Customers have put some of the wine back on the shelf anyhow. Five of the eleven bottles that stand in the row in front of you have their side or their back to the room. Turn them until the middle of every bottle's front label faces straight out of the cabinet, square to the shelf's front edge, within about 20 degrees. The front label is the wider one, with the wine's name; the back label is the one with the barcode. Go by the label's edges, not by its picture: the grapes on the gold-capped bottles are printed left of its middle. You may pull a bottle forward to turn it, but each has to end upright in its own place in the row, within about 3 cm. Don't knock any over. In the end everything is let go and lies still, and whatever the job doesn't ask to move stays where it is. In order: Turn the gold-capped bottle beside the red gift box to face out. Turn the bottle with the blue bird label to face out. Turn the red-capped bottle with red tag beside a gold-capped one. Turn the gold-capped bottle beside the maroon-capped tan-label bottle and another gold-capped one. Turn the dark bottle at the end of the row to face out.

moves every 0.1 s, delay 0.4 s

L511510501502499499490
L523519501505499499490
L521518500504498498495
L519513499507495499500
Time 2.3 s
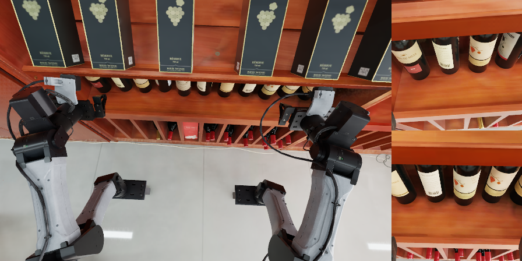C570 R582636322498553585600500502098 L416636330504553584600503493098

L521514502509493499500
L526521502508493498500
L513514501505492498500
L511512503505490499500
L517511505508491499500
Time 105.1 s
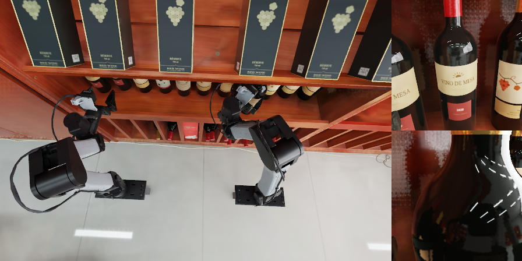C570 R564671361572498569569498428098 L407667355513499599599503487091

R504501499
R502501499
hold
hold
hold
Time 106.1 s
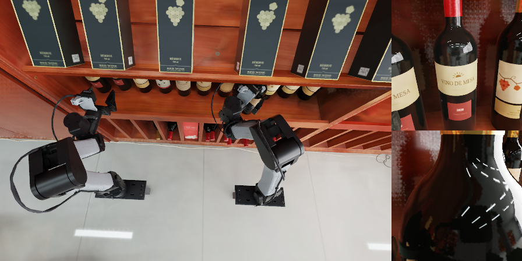C570 R566671360575498567567497425078 L407667355513499599599503487091

R498500501500498500480
R498491501
R498482501
R497482505500494500490
R497482509501489501490
R497484512502484501490
R496486515504479501490
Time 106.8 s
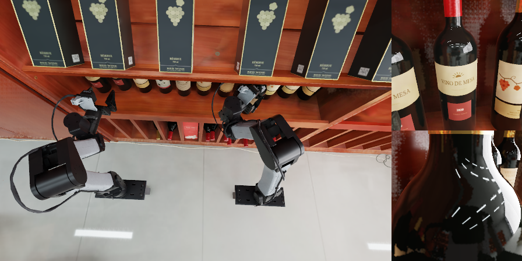C570 R567671360575498566566497425071 L407667355513499599599503487091

R495487517504476502490
R493488519504474501490
R491489520503473501490
R489490521503472501490
R487490521503472500490
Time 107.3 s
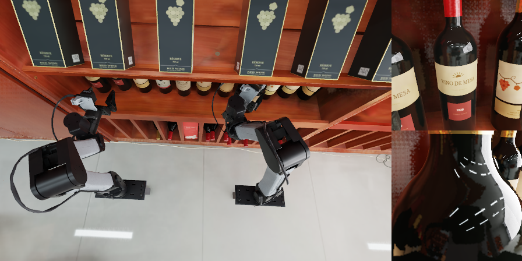C570 R567671363565500576576494435071 L407667355513499599599503487091

R486490521503471500490
R484490522502471500490
R484490523502471500490
R484489524502474500490
R484489524502477500490
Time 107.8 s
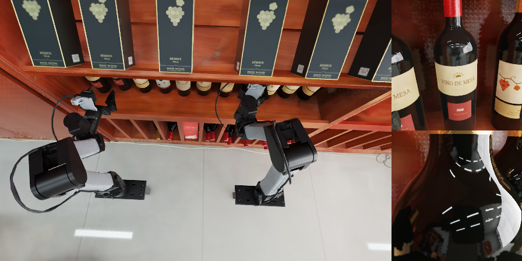C570 R568671371542500591591496458071 L407667355513499599599503487091

R484489523502480501490
R486489519502484501490
R488491515503488501490
R491493513503492501490
R493495512503494501490
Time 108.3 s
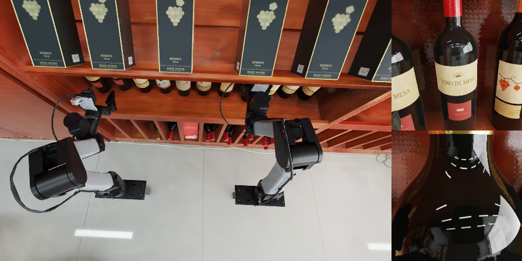C570 R567671378516500599599496484071 L407667355513499599599503487091

R495496511502496501490
R496498511502497501490
R497499509501497501490
R498499507
R499499505
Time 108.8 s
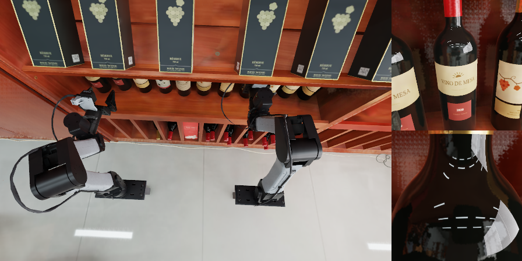C570 R566671383505500600600496495071 L407667355513499599599503487091

R499499504
R499498504
R499499504
R499498504
R500499503
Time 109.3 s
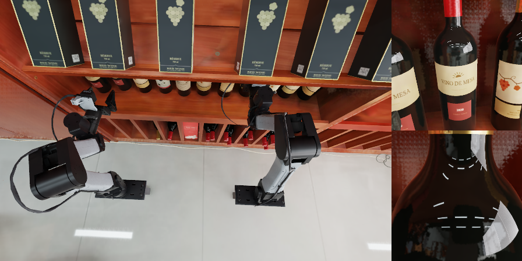C570 R565671385503499600600496497071 L407667355513499599599503487091

R500499501
R500499501
hold
R500499500501501501521
R500499500501501501521
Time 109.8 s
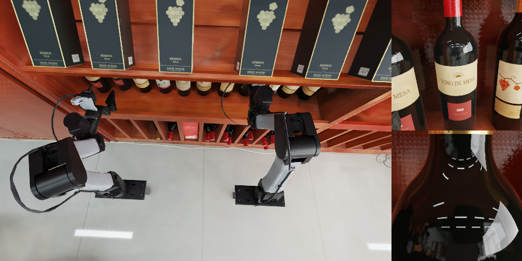C570 R565671385502499600600496498071 L407667355513499599599503487091

R500499500501501501516
hold
hold
hold
R499502484500500499500
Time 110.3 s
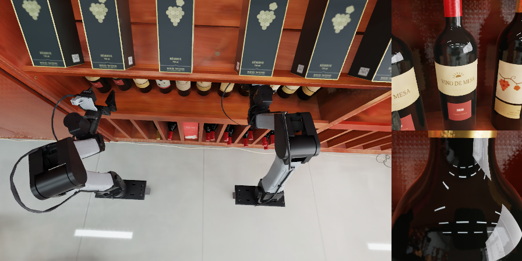C570 R565671386502499600600498498091 L407667355513499599599503487091

R498503469
R499505467
R499495463
R500488459
R501491453
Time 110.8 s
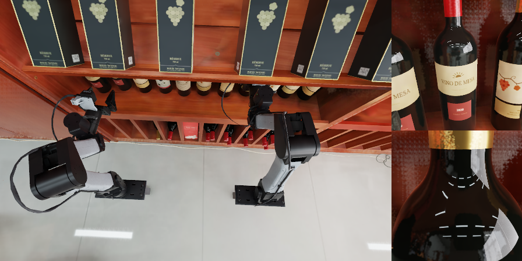C570 R565671384502498600600498498091 L407667355513499599599503487091

R501493464
R510495468
R520495467501502499500
R526496463500503499500
R522494472
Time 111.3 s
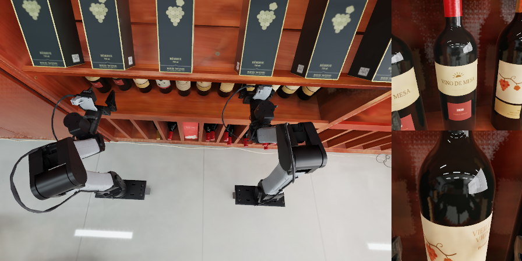C570 R565673369501499600600498498091 L407667355513499599599503487091

R525494482
R532497488501500499500
R539499489501501499500
R525498490
R524499492500498499500
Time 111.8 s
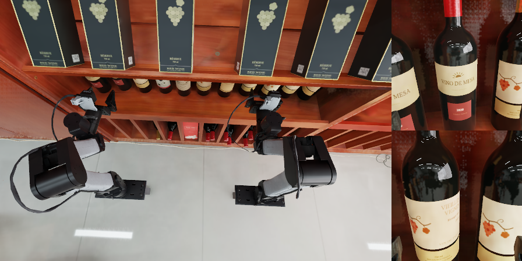C570 R572672359506499600600498494091 L407667355513499599599503487091

R528501493499498499500
R536501494499499499500
R523500496
R523500499499497499500
R528502500499498499500
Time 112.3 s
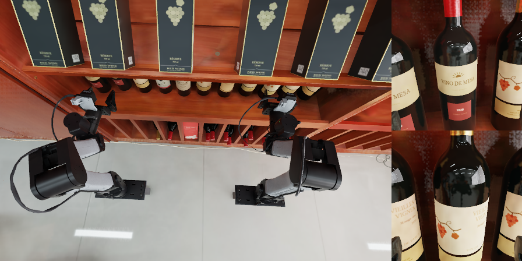C570 R590671356511498599599498489091 L407667355513499599599503487091

R538502499
R526503499498499499500
R524501499
R528501500499498499500
R538502499499500499500
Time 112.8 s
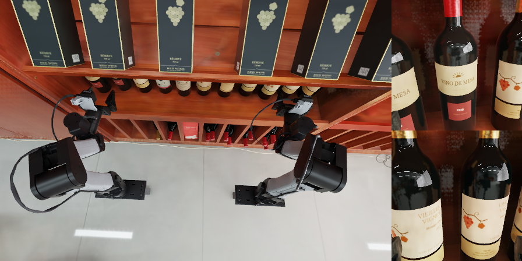C570 R603671355514497599599498486091 L407667355513499599599503487091

R526503499
R525503501498499500500
R526502504
R530501504499500500500
R526501503
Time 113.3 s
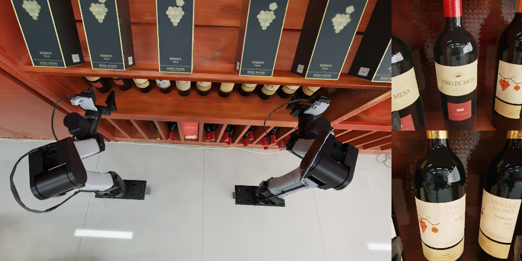C570 R619671354517497599599498483091 L407667355513498599599503487091

R516502502
R513503503
R510503504498499500500
R511503504
R510502503
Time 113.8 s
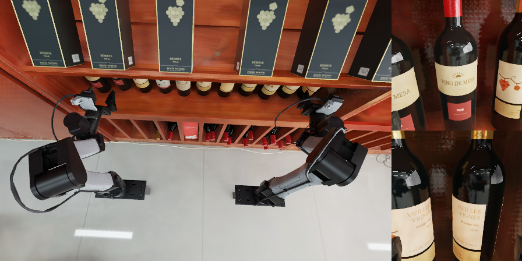C570 R631671355518497598598498482091 L407667355513498599599503487091

R509502503
R509503503
R509503502499500500500
R509503502
R506503501
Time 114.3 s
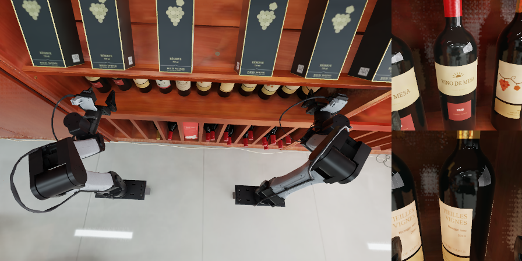C570 R635671357518497598598498482091 L407667355513498599599503487091

R503503500
R502503499
R502503499
R502503499
R502503499
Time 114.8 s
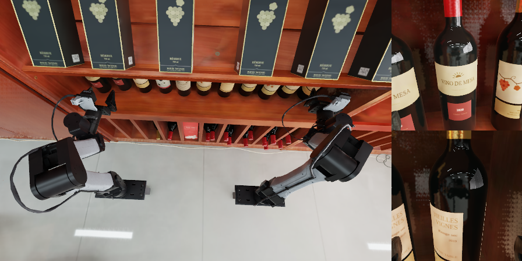C570 R638671358518497598598497482091 L407667355513498599599503487091

R501502499
hold
hold
hold
hold
R501499515500501500500
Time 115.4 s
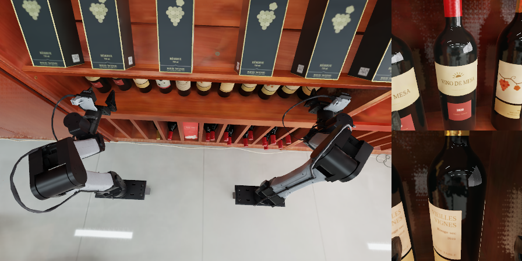C570 R638671358518498598598498482091 L407667355513498599599503487091

R502499529
R503498538
R499499530
R501499526
R503499523500503500500
R503500524
R500500517
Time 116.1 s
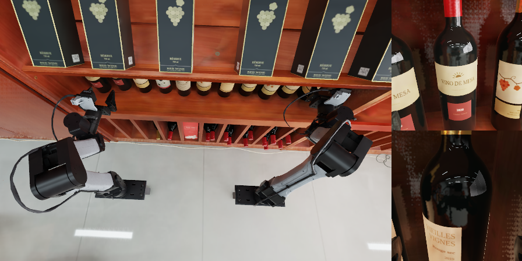C570 R640671366517498599599498483091 L407667355513498599599503487091

R500500514
R500501513
R499501514
R498501513
R498501512
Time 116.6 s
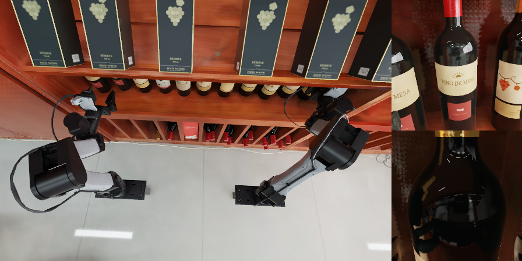C570 R642671374518498598598498482091 L407667355513498599599503487091

R498501512
R498501513
R498501511
R497501507
R497501505
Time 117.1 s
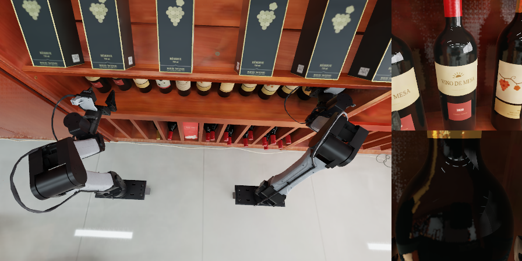C570 R643671378518498598598498482091 L407667355513498599599503487091

R496502504
R496501504
R496502504
R497502503
R499501502
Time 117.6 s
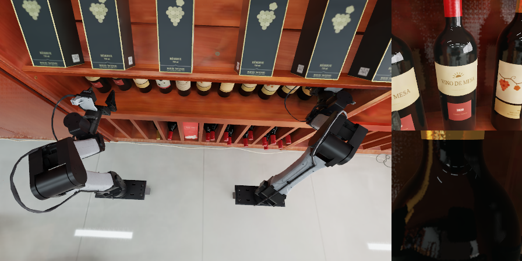C570 R643671380518498598598498481091 L407667355513498599599503487091

hold
hold
hold
hold
hold
